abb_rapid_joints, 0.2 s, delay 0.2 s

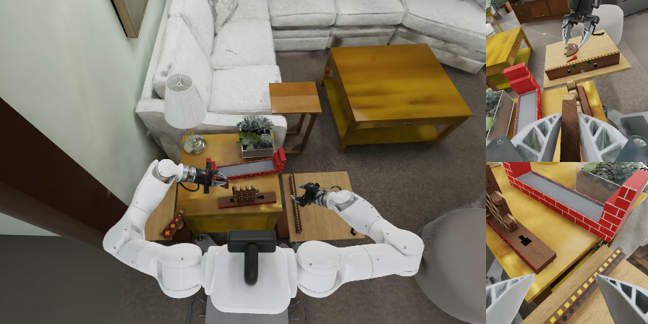R joints -35 -11 -3 -95 58 -1 23, 421 -265 153, 49 54 -68, 74 -67 0, 69. L joints 55 -30 -49 -88 -29 -5 -67, 431 110 283, 9 -83 -55, -97 5 -23, 14. Camera -98 8 1389, 50 1 -87, 0 -100 -1
T_ROB_R: MoveAbsJ [-35.4,-10.5,-3.4,-94.9,57.5,-1.2,22.9], vmax, fine, tool0;
T_ROB_R: g_MoveTo 69.3;
T_ROB_L: MoveAbsJ [55.2,-29.8,-48.7,-88.5,-28.9,-4.7,-67.5], vmax, fine, tool0;
T_ROB_L: g_MoveTo 13.9;

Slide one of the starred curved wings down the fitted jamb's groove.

T_ROB_R: MoveAbsJ [-35.5,-10.5,-3.4,-94.9,57.5,-1.2,22.9], vmax, fine, tool0;
T_ROB_R: g_MoveTo 69.4;
T_ROB_L: MoveAbsJ [59.0,-32.2,-47.6,-82.2,-34.0,-0.4,-66.7], vmax, fine, tool0;
T_ROB_L: g_MoveTo 0.0;
